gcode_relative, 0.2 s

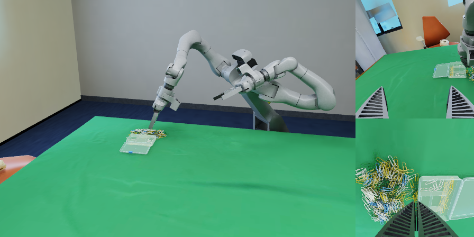R 563 7 74, 39 -12 -91, 47 88 8, 2. L 289 282 289, 93 -1 -36, -13 -94 -31, 119. Camera 1015 1689 754, -32 -88 -34, -94 34 0

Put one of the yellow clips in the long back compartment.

T1 G91 G1 X31.6 Y34.0 Z-3.4 A1.8 B-2.2 C3.1 S0.0
